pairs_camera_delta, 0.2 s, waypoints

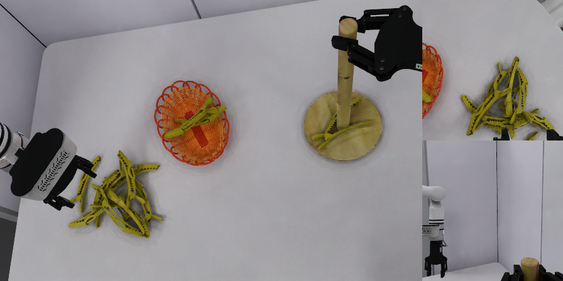R 162 -129 596, -86 -30 41, 41 -89 21, 22. L -228 81 850, 33 38 86, -58 81 -13, 57. Camera 863, -22 -33 -92

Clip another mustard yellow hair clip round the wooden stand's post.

R: position x=+0 y=+0 z=+0 rotation rx=+0.0 ry=+0.1 rz=+0.1 grip=-22 | L: position x=+11 y=+14 z=+21 rotation rx=-0.6 ry=-0.1 rz=+0.1 grip=-1
